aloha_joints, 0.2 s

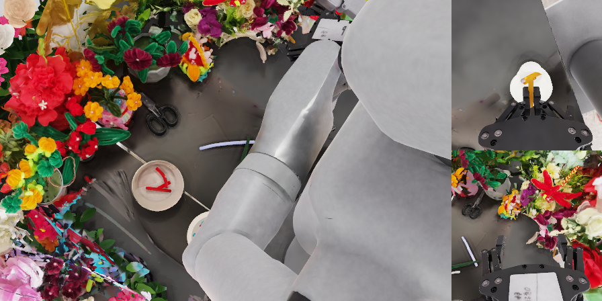R joints -57 13 1 -129 7 15 0, 268 -226 229, 82 11 -56, 15 -99 3, 70. L joints -27 -9 92 -70 34 56 -59, 168 -165 74, 0 -12 -99, -91 41 -5, 5. Camera 63 261 1249, 17 -23 -96, -81 -59 0
[-0.469, -0.165, 1.607, -1.215, 0.602, 0.981, -1.025, 0.07, -1.003, 0.235, 0.024, -2.243, 0.126, 0.259, 0.001, 1.00]

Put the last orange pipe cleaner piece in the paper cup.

[-0.456, -0.171, 1.602, -1.187, 0.600, 0.963, -1.007, 0.03, -1.003, 0.235, 0.024, -2.243, 0.126, 0.259, 0.001, 1.00]
